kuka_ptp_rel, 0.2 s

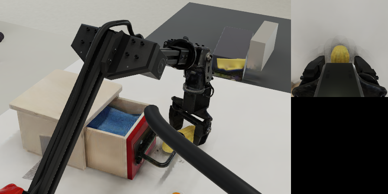R joints -4 46 -23 1 71 18, 429 -25 27, -7 3 -100, -38 -93 0, 56. Camera -192 -254 525, 75 39 -54, 46 -89 0

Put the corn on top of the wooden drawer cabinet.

PTP_REL {A1 0.11, A2 0.30, A3 0.11, A4 0.01, A5 -0.37, A6 0.09}
